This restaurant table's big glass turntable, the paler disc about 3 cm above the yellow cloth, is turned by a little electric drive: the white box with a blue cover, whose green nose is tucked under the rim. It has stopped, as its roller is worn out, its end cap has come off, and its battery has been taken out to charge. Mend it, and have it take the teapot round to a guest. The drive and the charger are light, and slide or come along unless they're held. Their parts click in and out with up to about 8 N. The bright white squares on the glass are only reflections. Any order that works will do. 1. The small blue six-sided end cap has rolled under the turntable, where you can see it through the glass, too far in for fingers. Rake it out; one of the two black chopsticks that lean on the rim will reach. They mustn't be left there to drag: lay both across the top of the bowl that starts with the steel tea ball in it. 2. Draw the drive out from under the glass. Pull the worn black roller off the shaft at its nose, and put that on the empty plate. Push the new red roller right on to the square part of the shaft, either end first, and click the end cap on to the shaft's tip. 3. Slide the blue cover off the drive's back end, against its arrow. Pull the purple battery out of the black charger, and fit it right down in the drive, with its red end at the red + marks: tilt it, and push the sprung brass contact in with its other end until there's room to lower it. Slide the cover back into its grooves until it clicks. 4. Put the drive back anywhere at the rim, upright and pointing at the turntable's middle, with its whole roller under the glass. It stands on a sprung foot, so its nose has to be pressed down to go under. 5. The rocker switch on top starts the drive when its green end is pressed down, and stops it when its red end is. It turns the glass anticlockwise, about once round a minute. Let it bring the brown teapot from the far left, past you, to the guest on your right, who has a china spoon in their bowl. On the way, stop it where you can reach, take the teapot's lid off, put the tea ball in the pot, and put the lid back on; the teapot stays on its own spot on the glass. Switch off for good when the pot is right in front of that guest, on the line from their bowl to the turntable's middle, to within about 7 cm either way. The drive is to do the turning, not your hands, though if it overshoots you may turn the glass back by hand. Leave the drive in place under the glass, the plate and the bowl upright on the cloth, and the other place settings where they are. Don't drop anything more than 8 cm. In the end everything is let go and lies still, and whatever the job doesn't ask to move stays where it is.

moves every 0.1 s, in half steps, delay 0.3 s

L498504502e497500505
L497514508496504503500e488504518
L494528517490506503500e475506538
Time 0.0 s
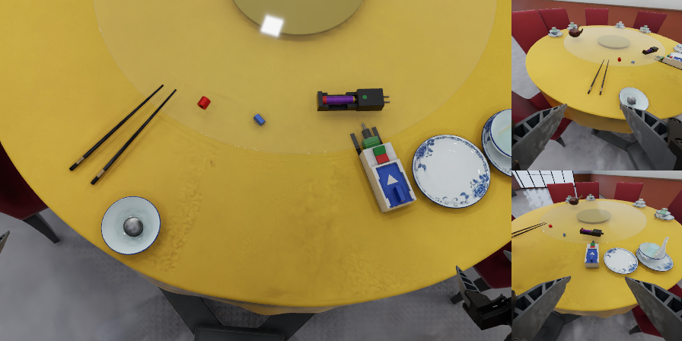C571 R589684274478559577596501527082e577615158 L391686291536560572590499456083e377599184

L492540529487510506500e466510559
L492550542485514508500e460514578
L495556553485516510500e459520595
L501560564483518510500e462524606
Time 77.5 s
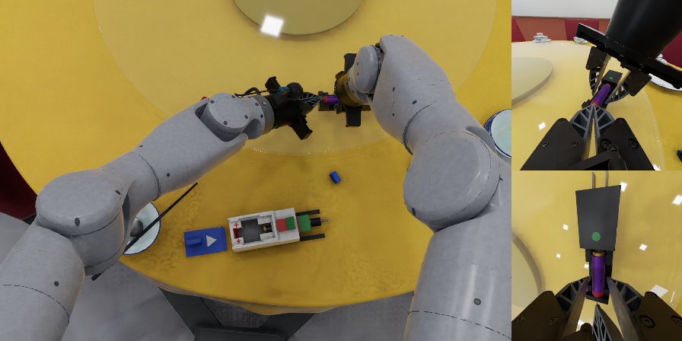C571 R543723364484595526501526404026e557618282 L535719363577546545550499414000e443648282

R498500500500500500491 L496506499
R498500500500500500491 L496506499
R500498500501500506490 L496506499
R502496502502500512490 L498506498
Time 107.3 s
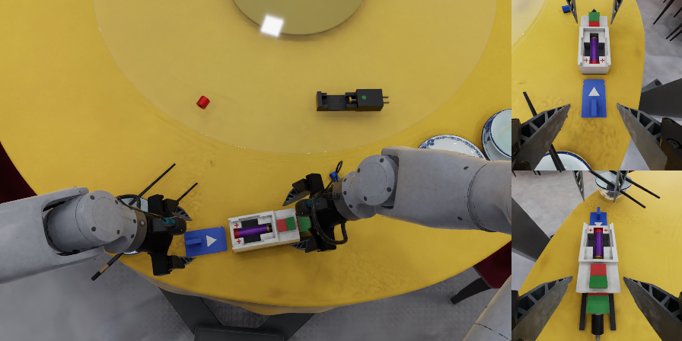C571 R515723296442581492486500599077e577603271 L468723290550586507515500401073e376628256

R500510500
R500510500
R500510500
R500510502
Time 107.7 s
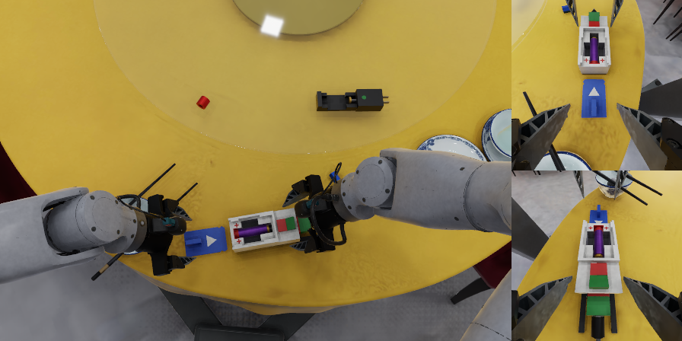C571 R515725296442581492486500599077e576605272 L468723290550586507515500401073e376628256

R500510500
R500510500
R498510500
R498510502
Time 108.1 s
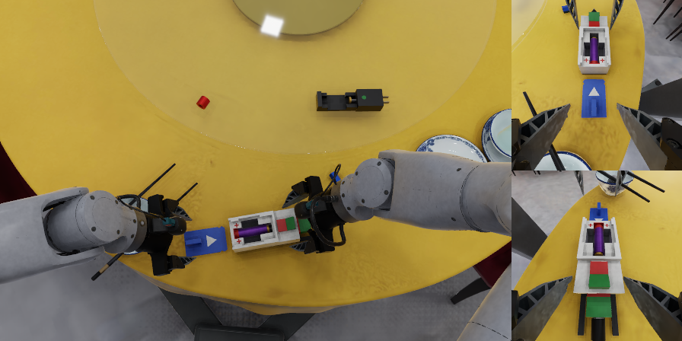C571 R515726296442581492486500599077e576606272 L468723290550586507515500401073e376628256

R500508500
R500506500
hold
hold
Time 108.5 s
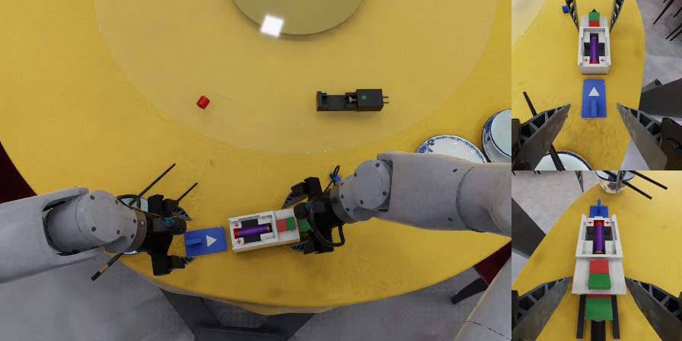C571 R515728296442581492486500599077e575607272 L468723290550586507515500401073e376628256

hold
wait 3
R500500500498498498473
R500500500498500498473
R500500500500500500484
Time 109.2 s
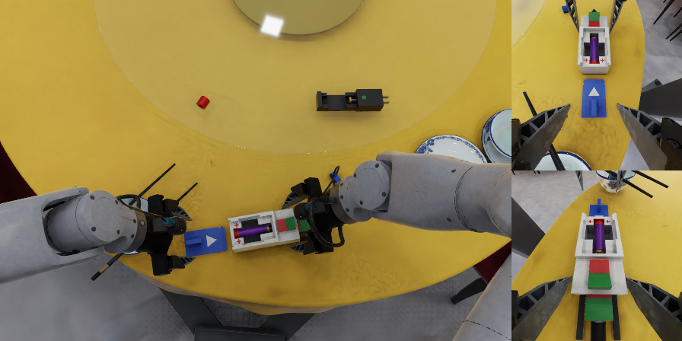C571 R515729296442581492486500599077e575608273 L468723290550586507515500401073e376628256

R500500500500500500489
R500500500500500500489
R500500500500500500489
hold
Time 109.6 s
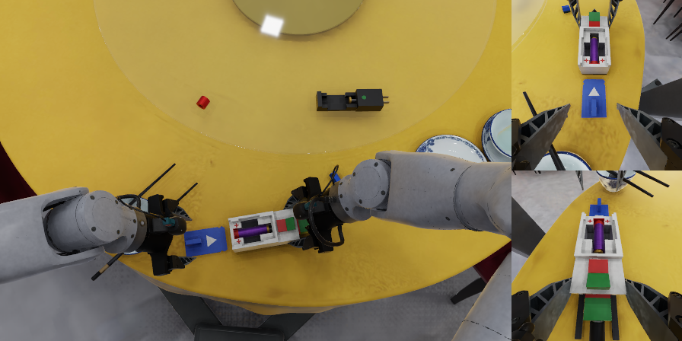C571 R515729296442581492486500599062e575608273 L468723290550586507515500401073e376628256

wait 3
L500506500500500502460
L500512500500500502460
L500516500500500500465
L500516500500500500484
L498514500500500500494
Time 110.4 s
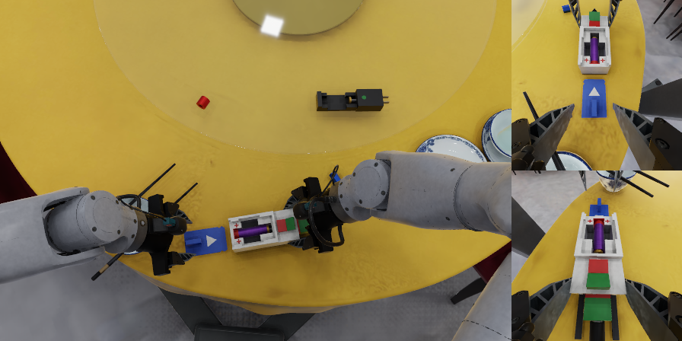C571 R515729296442581492486500599062e575608273 L469724290550587507515500401050e376628257

L500514498
L498512498
L500510498
L500510500
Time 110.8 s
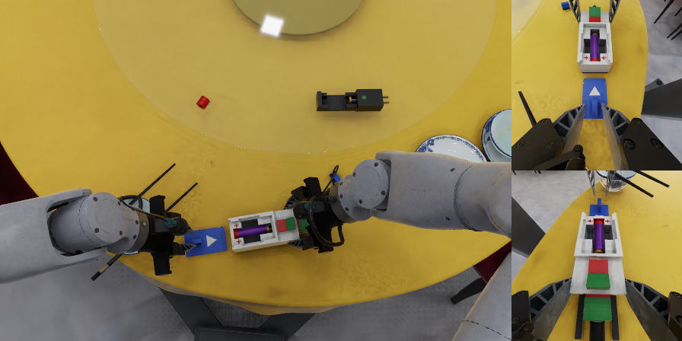C571 R515729296442581492486500599062e575608273 L469726290550586508514500401025e376629257

L500512498
L500512498
L500510498
L500510500
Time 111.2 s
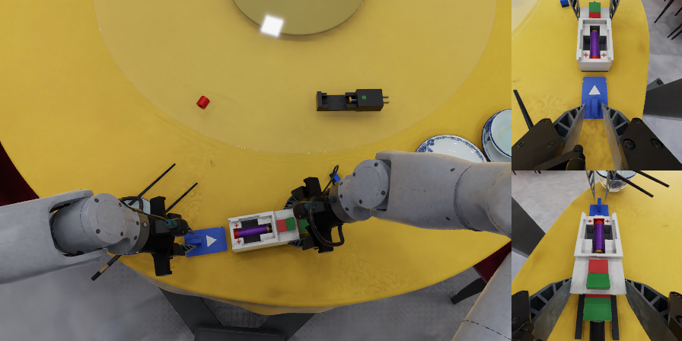C571 R515729296442581492486500599062e575608273 L469728290550586507514500401025e377630257

L500510500
L498512498
L498512498
L500512498
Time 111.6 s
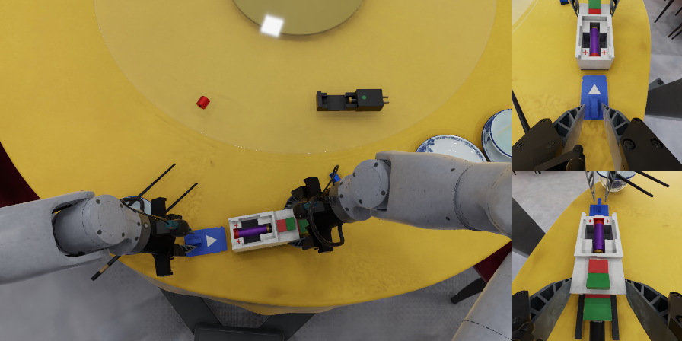C571 R515729296442581492486500599062e575608273 L469729290550586507514500401025e377631258

L500508500
L500504500
hold
hold
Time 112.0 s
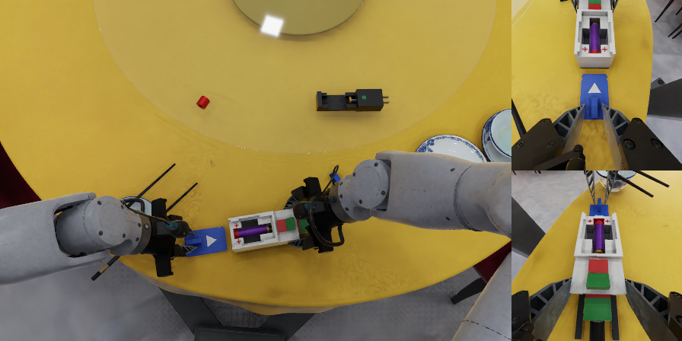C571 R515729296442581492486500599062e575608273 L469731290550586507514500401025e378631258

hold
L500502498498500502475
L500502498498500502475
L500500500500500500488
L498500502500500500492
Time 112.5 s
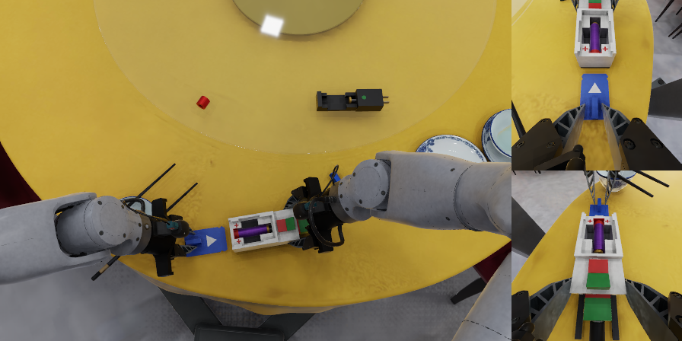C571 R515729296442581492486500599062e575608273 L469731290550587507514500401018e378631258

L498500500500500500492
L500500500500500500492
L500490500
L500480500
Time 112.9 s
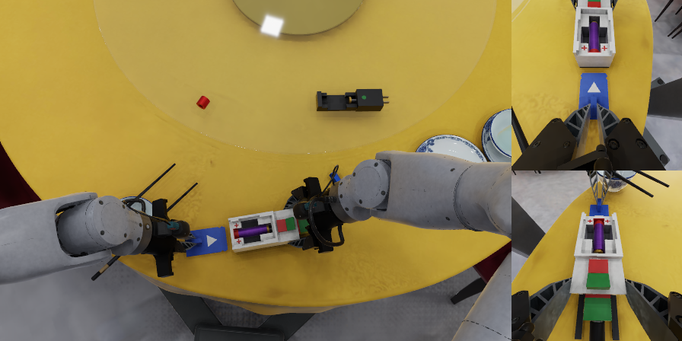C571 R515729296442581492486500599062e575608273 L469731290549587507514500401008e378631258

L502472502
L503472504
L504472501502500498492
L504470501503500494492
L504470501503500494492
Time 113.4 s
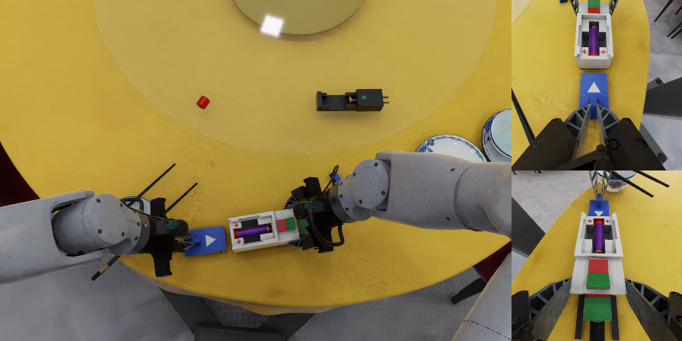C571 R515729296442581492486500599062e575608273 L468728290549587507514499401008e377630258

L504472501501500494492
L506482501
L503490504
L502496502
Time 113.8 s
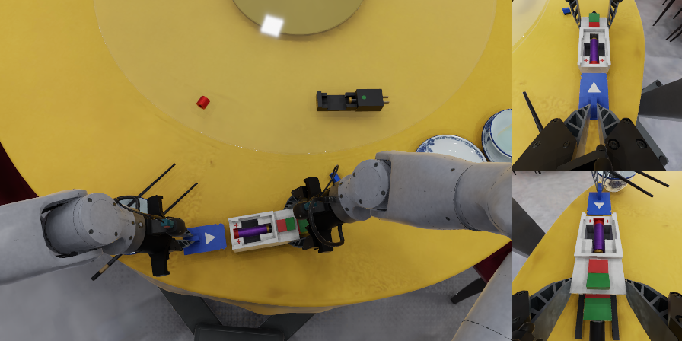C571 R515729296442581492486500599062e575608273 L469723290552585508514500401008e375628256

L502496502
L504496499
L504496499
hold
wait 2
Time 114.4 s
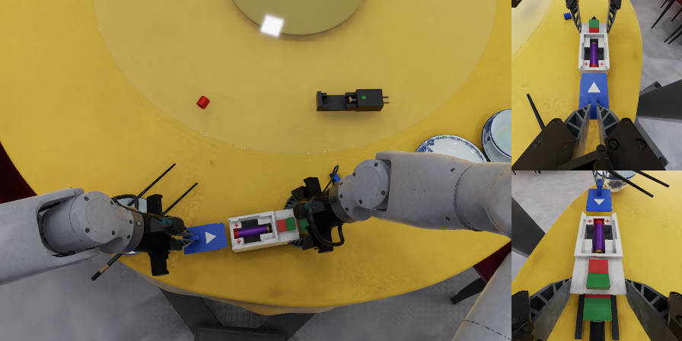C571 R515729296442581492486500599062e575608273 L469722290553585508514500401008e375627255

L504500501
L508502501500498502492
L512502500
L516500498
L512502498
L510504499
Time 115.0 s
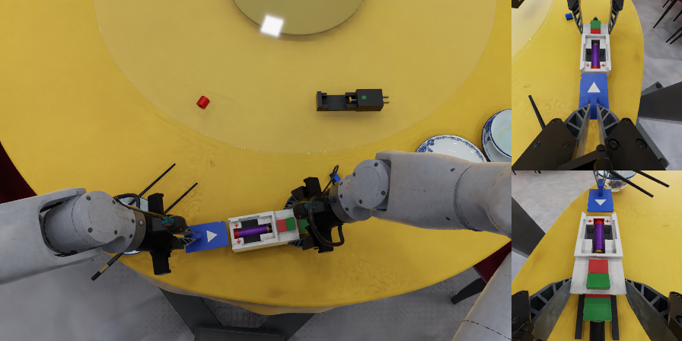C571 R515729296442581492486500599062e575608273 L470721290552585509515501401008e375627256

L510504499
L512504500500500498492
L512504500
L512502502
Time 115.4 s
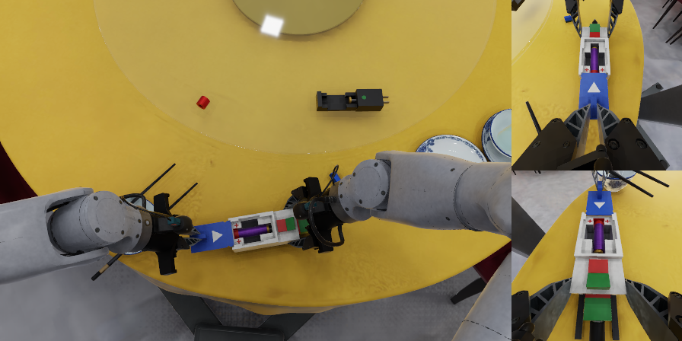C571 R515729296442581492486500599062e575608273 L472721290552585509515501401008e376629257

L521500503500500498492
L529500504
L527500502
L527500502
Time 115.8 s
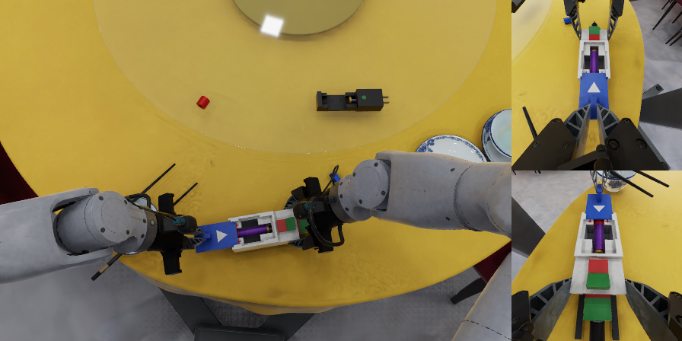C571 R515729296442581492486500599062e575608273 L475722291553584509515500401008e378630259

L527500502
L527500502500500498492
L516500502
L514500502
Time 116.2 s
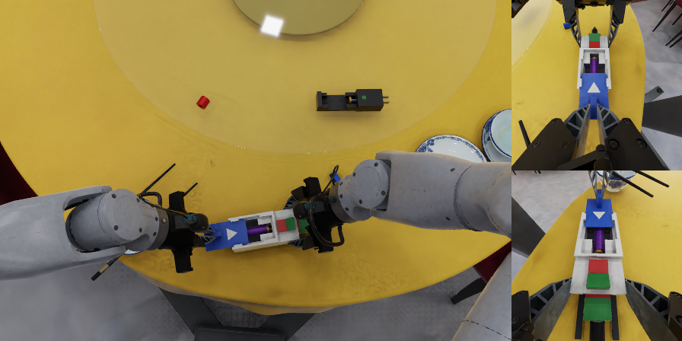C571 R515729296442581492486500599062e575608273 L480721291554584509515500401009e380632261

L517500504
L519500503
L518500501
L514500502
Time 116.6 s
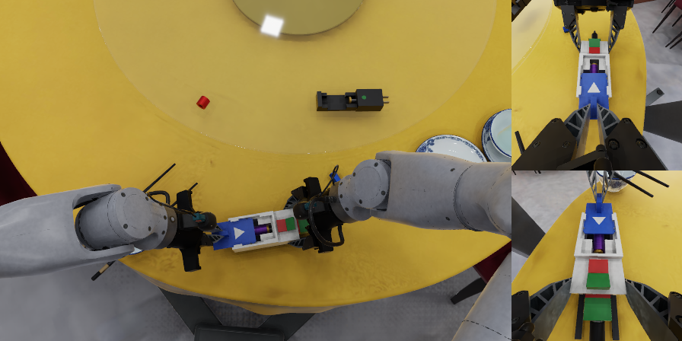C571 R515729296442581492486500599062e575608273 L483721292554584509515500401009e382634263

L512500500
L512500500
L512502500
L512502502500502498491
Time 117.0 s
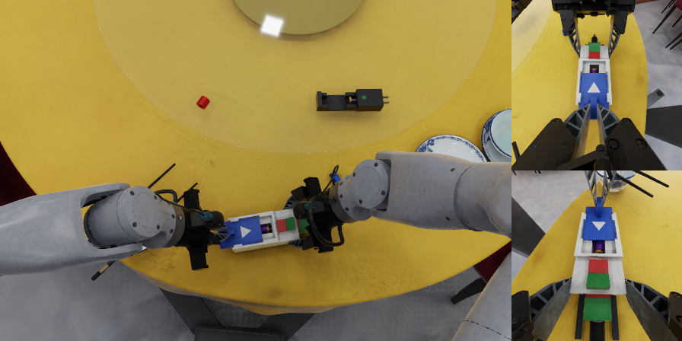C571 R515729296442581492486500599062e575608273 L486721292554583509515500401009e384635264

L510502501
L508502501
L508500501
L506500501
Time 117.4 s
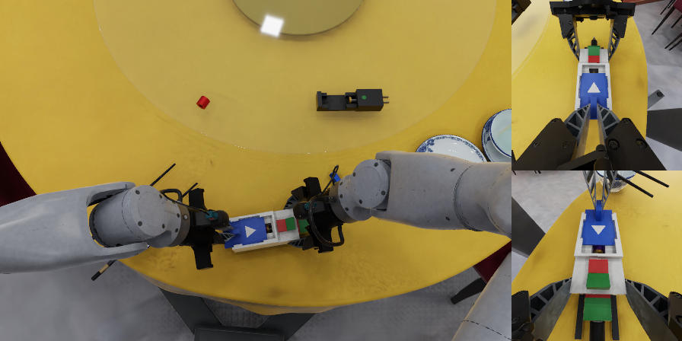C571 R515729296442581492486500599062e575608273 L489721292555583508515500401009e385636265

L506502501
L506502501
L508502501
L508500501
